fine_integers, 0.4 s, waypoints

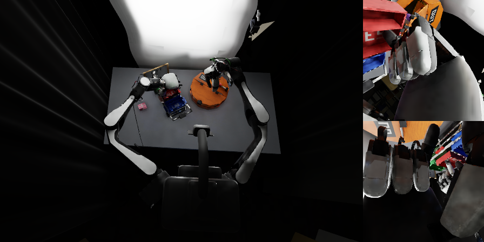R 512 -111 212, -61 21 -76, -77 -36 52, 35, tips 31 105 75, 33 44 81, 25 75 10, 40 75 -2, 55 74 -17. L 513 146 131, -41 -26 -88, 53 -85 1, 59, tips 32 -117 72, 34 -33 75, 16 -73 11, 30 -72 -4, 44 -72 -18. Camera -34 59 1192, 31 0 -95, 5 -100 2
51169,-11141,21219,22354,-16395,-9715,3462,3083,10462,7496,3277,4430,8095,2485,7490,991,4009,7469,-171,5502,7420,-1746,51277,14552,13051,28028,7945,-7143,5878,3189,-11671,7194,3386,-3273,7542,1627,-7279,1097,3046,-7243,-353,4398,-7186,-1773

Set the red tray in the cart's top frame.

51172,-11140,21225,22354,-16406,-9720,3172,3073,10535,7507,3275,4371,8111,2484,7490,991,4007,7468,-173,5502,7420,-1747,51146,14467,11350,27863,8039,-7243,7750,3202,-11613,7195,3387,-3280,7540,1627,-7279,1097,3046,-7243,-353,4398,-7186,-1773
